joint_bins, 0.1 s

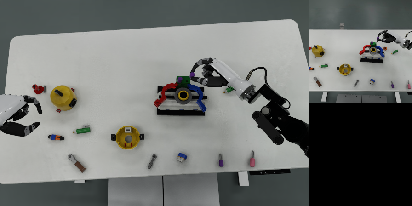R joints 60 -33 2 69 -40 -8 22, 491 -88 181, -4 100 -7, 100 4 6, 13, tips -41 131 185, -46 166 205, -49 122 151, -69 128 142, -89 134 133. L joints -110 92 37 -99 64 -24 -14, 349 346 220, -1 -65 -76, 99 -12 9, 23, tips 37 99 198, 41 158 210, 44 111 155, 65 115 148, 87 119 142. Camera 158 27 959, 30 0 -95, 0 -100 0

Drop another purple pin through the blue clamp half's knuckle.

127 129 129 128 130 127 127 0 128 128 128 128 128 128 128 128 128 128 128 128 128 128 128 128 128 128 128 128 128 128 62 128 128 128 128 128 128 128 128 128 128 128 128 128 128 128
